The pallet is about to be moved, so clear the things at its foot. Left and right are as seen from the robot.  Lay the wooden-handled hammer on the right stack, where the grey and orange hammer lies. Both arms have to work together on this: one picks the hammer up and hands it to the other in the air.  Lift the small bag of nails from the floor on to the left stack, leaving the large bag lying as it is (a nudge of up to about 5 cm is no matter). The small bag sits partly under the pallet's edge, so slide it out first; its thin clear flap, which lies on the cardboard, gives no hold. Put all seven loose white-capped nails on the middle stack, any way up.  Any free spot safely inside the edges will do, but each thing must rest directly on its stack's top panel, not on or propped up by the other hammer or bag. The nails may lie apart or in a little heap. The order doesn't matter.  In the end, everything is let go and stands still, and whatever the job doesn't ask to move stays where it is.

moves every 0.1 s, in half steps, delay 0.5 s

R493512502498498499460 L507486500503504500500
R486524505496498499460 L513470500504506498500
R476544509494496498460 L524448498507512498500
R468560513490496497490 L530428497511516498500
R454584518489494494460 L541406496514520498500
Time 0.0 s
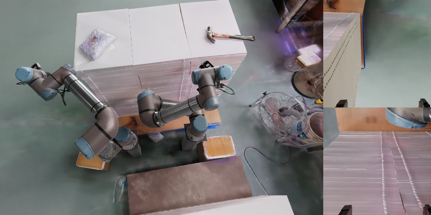C568 R569760412494587548401501486088 L321764407494589546401501485088

R442604521488494493460 L548392496517524498500
R426628524487494490460 L554378495518526496500
R411646525487494488460 L559368495521528496500
R396664524489494484464 L562362494524528495500
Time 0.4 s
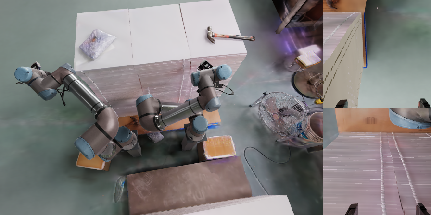C568 R568763412494588547401501486067 L322761408496588547401502487088

R384678520493494482479 L565358494524528495500
R377686517497494480491 L566356495524528495500
R372690511500494480493 L566354495525528497500
R371694505503494480500 L566356495526526495500
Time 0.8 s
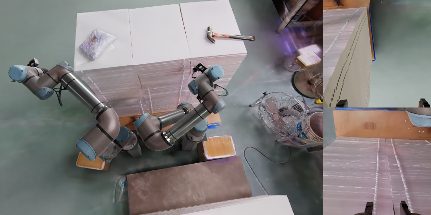C568 R563772414495590543401502483036 L327751407501586552400504495088

R369694501506496479500 L566360495526526495500
R370696497507496480500 L561370496524524495500
R370696492508496479500 L558378496522522494500
R372696491510494480500 L552390497521520496500
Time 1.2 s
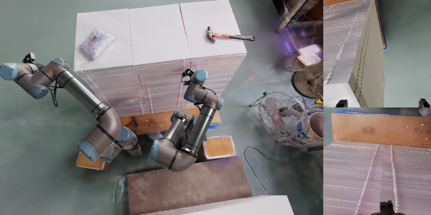C568 R551792417500593538402508480002 L334735407509580559400506508088

R374696487512494481500 L547400498518518496500
R378696485513492482500 L540416497515514496500
R382696484514492485500 L534426498515512496500
R392692481517490488500 L524448498510508497500
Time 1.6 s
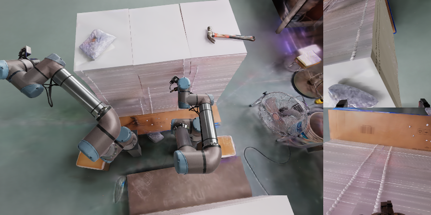C568 R536815419507592539404516478000 L342718407518574565402507519088

R400688480519490492500 L514466498507506498500
R411682478521488496500 L508482499
R420678477522486497500 L504490498
R429674474524484501500 L501496498
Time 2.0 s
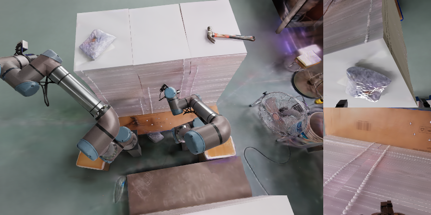C568 R518842419514589543406526477000 L349704406525567570404506529088

R435672473526482502500
R439678471530480507500
R440682470531478509500
R444694468536474512500
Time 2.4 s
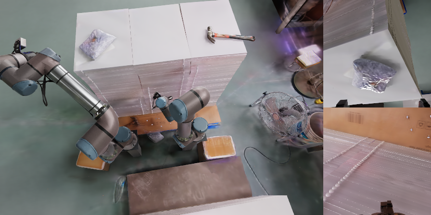C568 R505864417515585550409532475000 L351700406528565571405507532088

R447702465536472515500
R452712464538470519500
R458720463540468523500
R466724462541466526500
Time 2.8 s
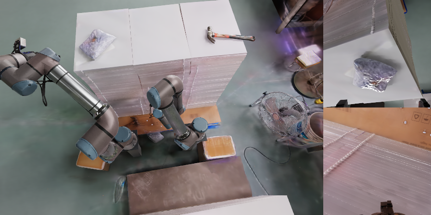C568 R498882415512580559410534472000 L351699406529564571406507532088

R473726459540464530500
R478724453539466532500
R481724446536466532500
R486716426529472532500
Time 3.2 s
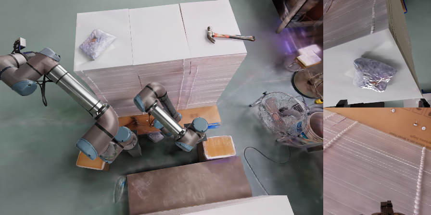C568 R489909412499569572412533467000 L351699406529564571406507532088

R488710410524478531500
R496690379511488526500
R503674357500498520500
R517648345487506518500
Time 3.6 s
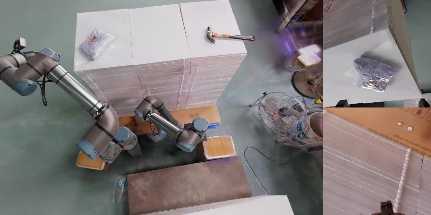C568 R484936408480555581413529459000 L351699406529564571405506532088

R527626342478512513500
R532608359472518511500
R535598374467520510500
R532594399464522508500
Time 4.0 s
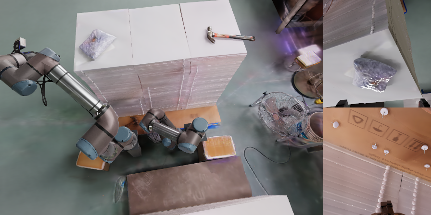C568 R482961398466544583414522453000 L351699406528564571405507532088

R530594417464522505500
R521588438466522505500
R515582454468522503500
R509560469476516502500
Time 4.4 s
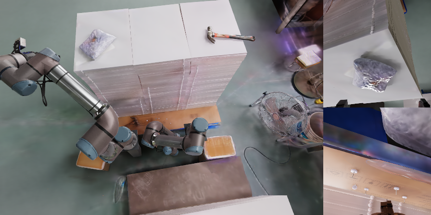C568 R483976381466547581412514455000 L351699406528564571405507532088

R504538481484510501500
R503522490492506501500
R502510494
R501504496
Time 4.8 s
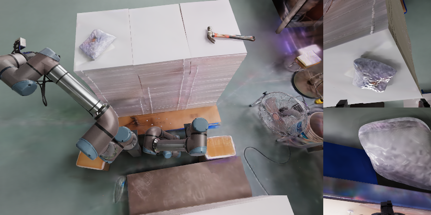C568 R487988369471558576408505461000 L351699406528564571405507532088

hold
hold
hold
hold
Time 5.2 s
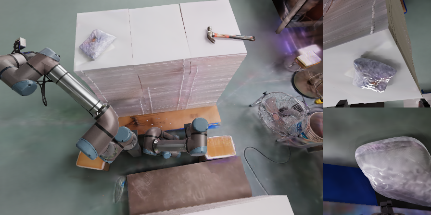C568 R488995366476565572405501467000 L351699406529564571405507532088

hold
hold
R495504506498500499500
R493510510494502498500
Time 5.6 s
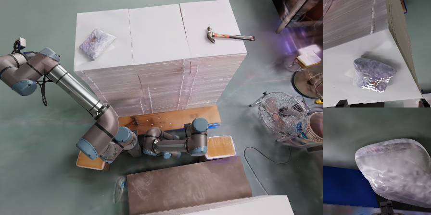C568 R488995365476565572405500468000 L351699406529564571405507532088

R489516514492502497500
R487520518491504498500
R488520519492504497500
R488522519494504498500
R488522519494502498500
R490522520494502498500
R491522518
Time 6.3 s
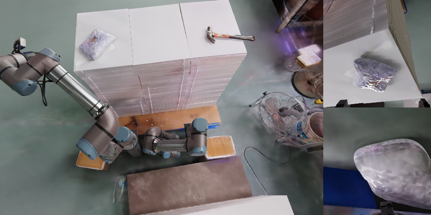C568 R488996366476566571405500468000 L351699406529564571405507532088

R496524519
R497526520
R496526522
R497524520
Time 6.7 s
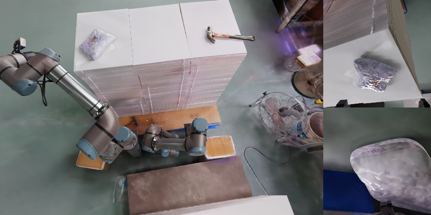C568 R486998368478569569405500469000 L351699406529564571405507532088

R497524520
R497524520
R497524520
R499524522
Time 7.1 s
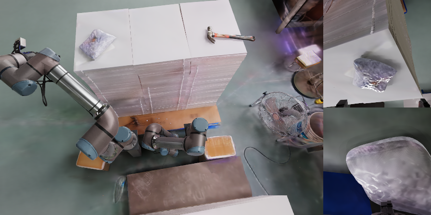C568 R484999371478570568405500470000 L351699406529564571405507532088

R499524522
R500520517
R502518511
R502516507
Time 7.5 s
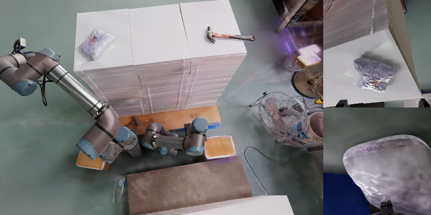C568 R483999373479570568405500470000 L351699406529564571405507532088

R503514502
R504514501
R504514501
R504514501
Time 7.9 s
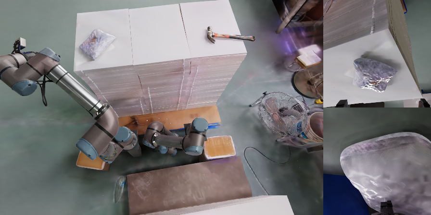C568 R483999376479570568405500470000 L351699406529564571405507532088

R506514499
R506512499
R506512499
R506512499
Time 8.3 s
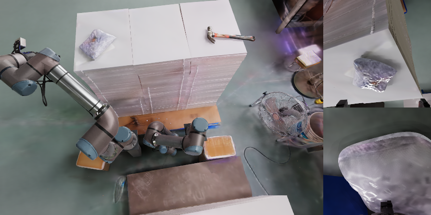C568 R482999376478570568405500470000 L351699406529564571405507532088

R506512499
R506512499
R500500500
R500500500500500500500
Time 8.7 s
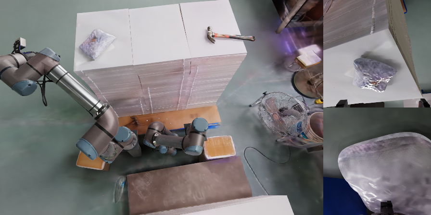C568 R482999376478570568405500470000 L351699406529564571405507532088

R501498498
R501496498
hold
hold
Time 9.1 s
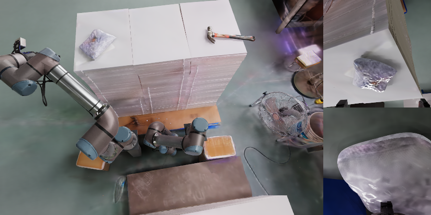C568 R482999376478570568405500470000 L351699406529564571405507532088

hold
hold
hold
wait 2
R500502493
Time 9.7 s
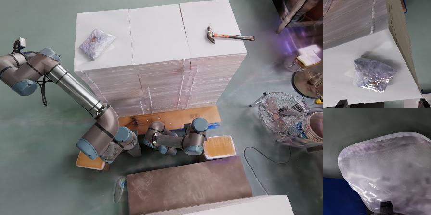C568 R482999376478570568405500470000 L351699406529564571405507532088

R500502487
R501504476
R501504466
R501504458
R502504461
R501506458
R501506456
R501506453
R501506458
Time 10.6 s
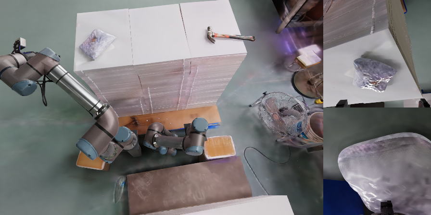C568 R482999375478569568405499470000 L351699406529564571405507532088

R501506456
R502506454
R502504451
R503504457
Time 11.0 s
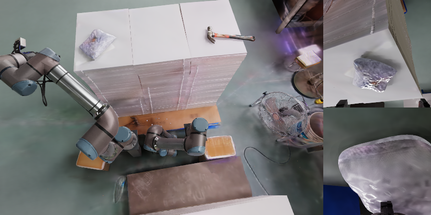C568 R481999369478569569405499470000 L351699406529564571405507532088

R503504457
R503504457
R502504454
R501506458
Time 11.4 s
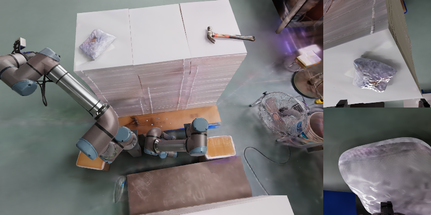C568 R481999364478569569405499470000 L351699406529564571405507532088

R503506457
R501506456
R502506454
R503506457
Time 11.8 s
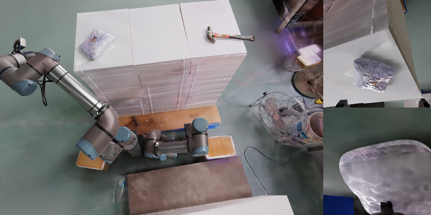C568 R481999360478569569405499470000 L351699406529564571405507532088

R503504462
R504504468
R504486478
R505468486495500496500
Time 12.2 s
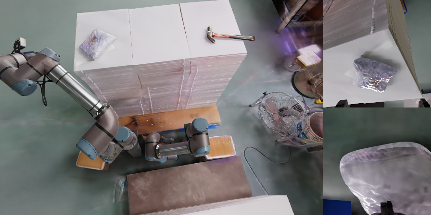C568 R480999354478569569405499470000 L351699406529564571405507532088

R493446500497486498500
R478426509497472498500
R479438512498474499500
R483456510500478500500
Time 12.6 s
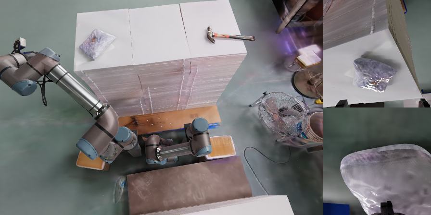C568 R480999350478569569405499470000 L351699406529564571405507532088

R490476507500488500500
R496490505500494500500
R500500500500500500500
R500500500
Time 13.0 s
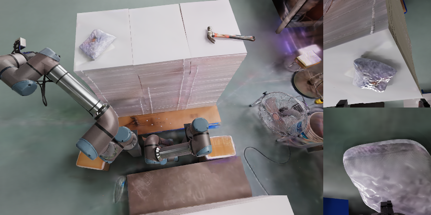C568 R479999349475571566406500466000 L351699406529564571405507532088

hold
hold
hold
hold
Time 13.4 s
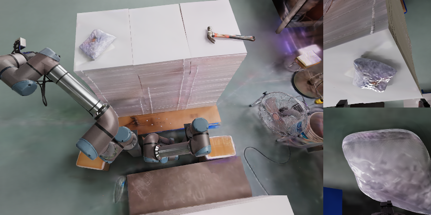C568 R478999349471571564409500459000 L351699406529564571405507532088

hold
hold
R494500501500492500540
R489502502498484499540
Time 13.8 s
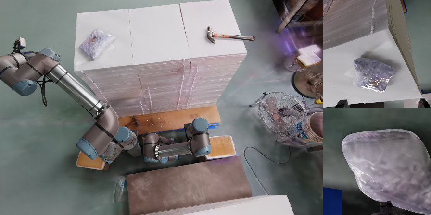C568 R478999349471571565408500460000 L351699406529564571405507532088

R482502501498474499540
R478506503498468496540
R469506504498458496540
R462506504496450495540
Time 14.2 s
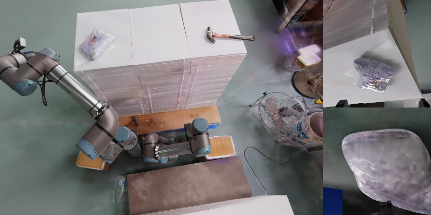C568 R478999349471571565408500460000 L351699406529564571405507532088

R456506505496444495540
R452506504496438495540
R449506504496436495536
R449506504496434495521
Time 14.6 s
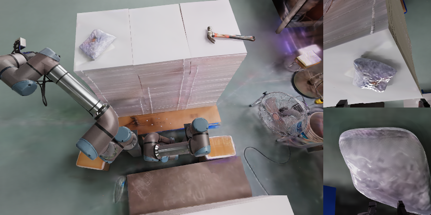C568 R476999349467571562411500453030 L351699406529564571405507532088

R449506504496432495509
R449506504496432495507
R452504501496436495500
R454504501498440496500
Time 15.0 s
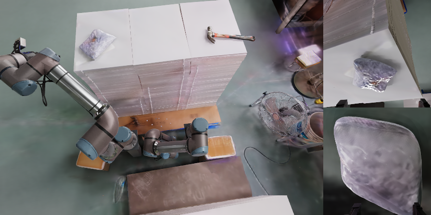C568 R470999350455573551425501434073 L351699406529564571405507532088

R462504501497446498500
R466502502497452498500
R470502503497458498500
R474502501497464498500
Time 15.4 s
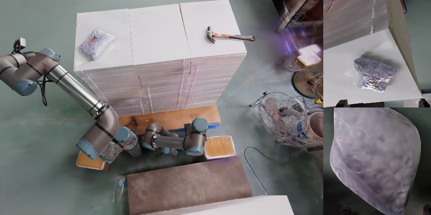C568 R464999350446575538443501418088 L351699406529564571405507532088

R480500503498474499500
R487500500498484499500
R493500500500492500500
hold
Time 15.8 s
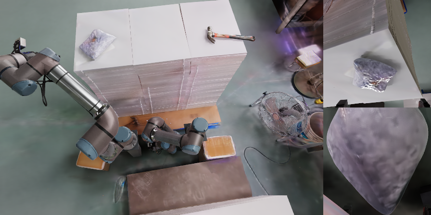C568 R458999351440577522467501406088 L351699406529564571405507532088

hold
hold
hold
R499510502498498499500
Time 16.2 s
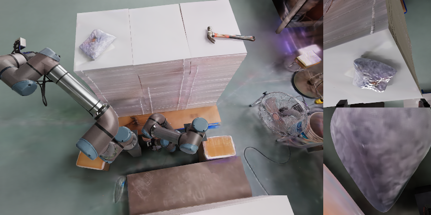C568 R456999351438578513479500402088 L351699406529564571405507532088

R499520502500498497500
R496536502499500494500
R496548502499500492500
R497562500497500490500
R500572500498500489500
R520568500496502485500
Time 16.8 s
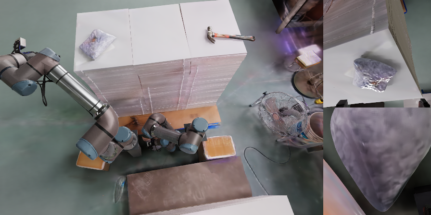C568 R455999351438578513480500402088 L351699406529564571405507532088

R541562499496504482500
R563546500495508476500
R580532503493510472500
R592522504493512467500
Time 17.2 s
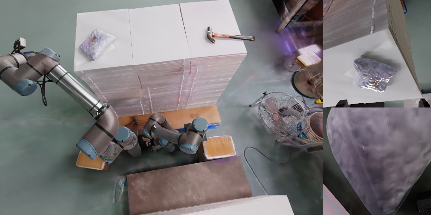C568 R455999351440579512480500402088 L351699406529564571405507532088

R598516506491514466500
R598510506491514463500
R599508505491514463500
R600506503489514462500
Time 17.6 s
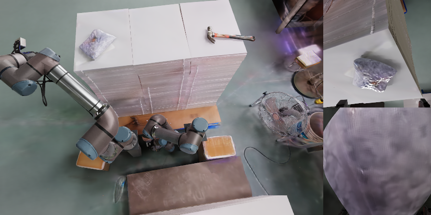C568 R458999351446583512479500402088 L351699406529564571405507532088

R602506502489514462500
R597506501487514458500
R594506498485512454500
R585506497483512450500
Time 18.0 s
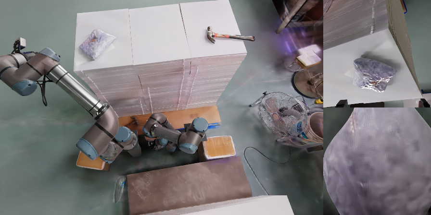C568 R467999352457590511475500403088 L351699406529564571405507532088

R576506495481510448500
R569504495480510447500
R565502494481508448500
R558500493482508451500
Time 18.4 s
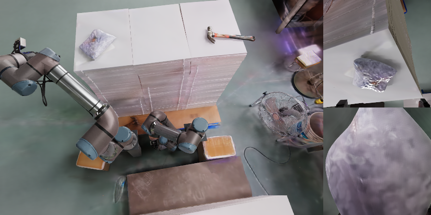C568 R480999352474596508469500405088 L351699406529564571405507532088

R552500494482506454500
R545498494485506461500
R539498495487504465500
R532498497487504470500
